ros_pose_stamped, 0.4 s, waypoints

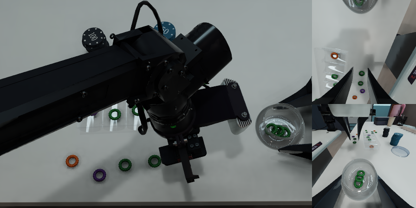R 291 -156 26, 1 94 -35, 100 -1 0, 74. L 259 8 54, 1 -13 -99, -98 -21 1, 34. Camera 5 3 685, 45 6 -89, 0 -100 -7
right_pose: {position: {x: 0.2913, y: -0.1558, z: 0.0255}, orientation: {x: -0.582, y: -0.579, z: -0.405, w: 0.402}}
right_gripper: {position: 0.0736}
left_pose: {position: {x: 0.2589, y: 0.0077, z: 0.0540}, orientation: {x: 0.775, y: -0.628, z: 0.045, w: 0.044}}
left_gripper: {position: 0.0342}

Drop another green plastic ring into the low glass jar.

right_pose: {position: {x: 0.2915, y: -0.1557, z: 0.0256}, orientation: {x: -0.584, y: -0.579, z: -0.403, w: 0.402}}
right_gripper: {position: 0.0327}
left_pose: {position: {x: 0.2527, y: 0.0400, z: 0.0429}, orientation: {x: 0.786, y: -0.618, z: 0.001, w: 0.004}}
left_gripper: {position: 0.0343}
